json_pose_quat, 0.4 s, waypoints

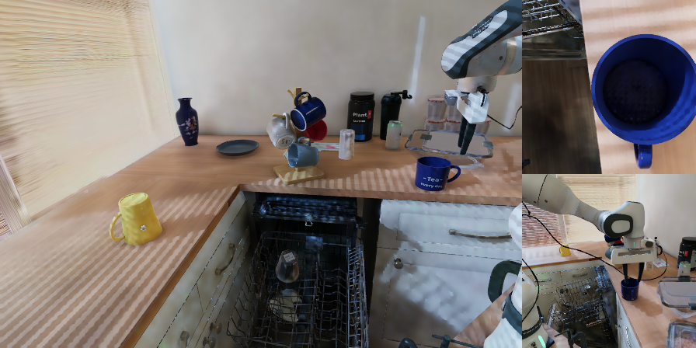R 347 -368 144, 0 -1 -100, 58 -81 1, 45. Camera -60 605 478, 79 -46 -40, -53 -85 -7
{"arm": {"position": [0.347, -0.368, 0.144], "rotation": [0.003, 0.952, 0.305, -0.001], "gripper": 0.045}}

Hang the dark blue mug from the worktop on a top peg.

{"arm": {"position": [0.348, -0.371, 0.085], "rotation": [0.003, 0.950, 0.313, -0.001], "gripper": 0.046}}
